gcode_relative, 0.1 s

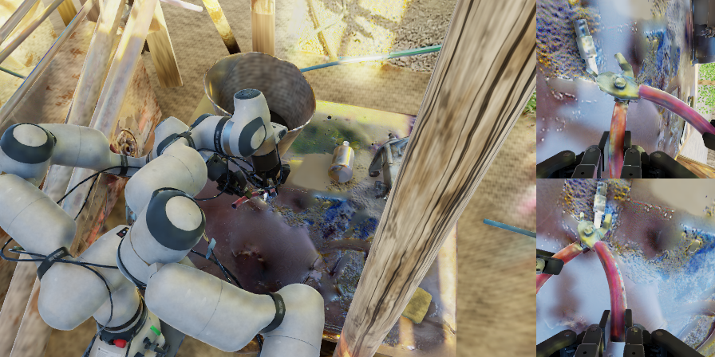R 498 -2 165, -6 -23 -97, 42 -89 18, 20. L 506 93 87, -5 -79 -61, -4 -61 79, 20. Camera -279 -280 1224, 60 23 -77, 35 -94 0

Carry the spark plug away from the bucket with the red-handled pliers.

T1 G91 G1 X0.4 Y1.5 Z-2.4 A-0.1 B0.1 C-0.5 S0.0
T2 G91 G1 X0.8 Y1.1 Z-2.7 A-0.3 B0.2 C-0.1 S0.0
